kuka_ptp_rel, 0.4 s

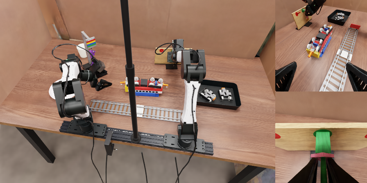R joints 10 122 85 -4 1 2, 575 -159 97, 76 11 -64, 14 -99 0, 13. L joints 24 60 42 -60 62 77, 218 184 194, 46 -76 -45, -86 -51 -1, 89. Camera -472 -96 919, 65 11 -75, 17 -99 0

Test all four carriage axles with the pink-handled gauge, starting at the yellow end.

R: PTP_REL {A1 0.06, A2 -5.45, A3 -5.30, A4 -0.08, A5 0.06, A6 0.08}
R: GRIP(0.0)
L: GRIP(89.3)
